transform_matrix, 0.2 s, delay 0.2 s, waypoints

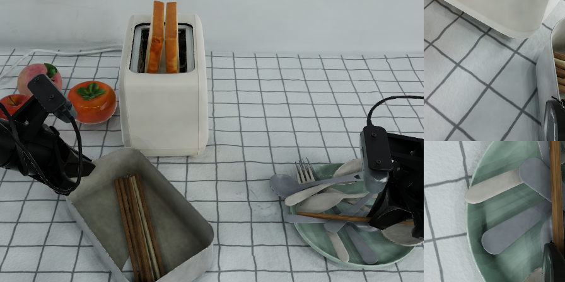R 373 -207 46, 5 31 -95, 99 -16 0, 5. L 452 199 56, 41 -53 -74, -79 -61 1, 2. Camera 12 30 520, 73 -2 -68, -1 -100 2
right matrix: 0.158 0.986 0.047 0.373 0.937 -0.165 0.307 -0.207 0.311 -0.004 -0.950 0.046; gripper: 0.005
left matrix: 0.460 -0.789 0.409 0.452 -0.581 -0.615 -0.533 0.199 0.672 0.007 -0.741 0.056; gripper: 0.002

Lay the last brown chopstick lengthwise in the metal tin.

right matrix: 0.162 0.985 0.049 0.373 0.936 -0.170 0.307 -0.212 0.311 -0.004 -0.950 0.096; gripper: 0.000
left matrix: 0.451 -0.795 0.406 0.452 -0.592 -0.607 -0.531 0.200 0.668 -0.001 -0.744 0.056; gripper: 0.000
